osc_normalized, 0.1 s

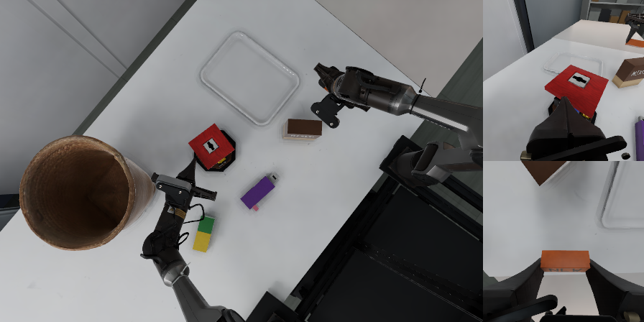R 299 -314 125, 6 -32 -95, 100 1 6, 60. L 464 80 133, 35 -86 -37, -93 -38 0, 0. Camera 335 44 938, 5 -6 -100, -77 -64 0

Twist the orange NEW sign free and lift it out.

[0.026, -0.063, -0.041, -0.069, 0.006, 0.006, 0.63, 0.000, 0.000, 0.000, 0.000, 0.000, 0.000, 1.00]
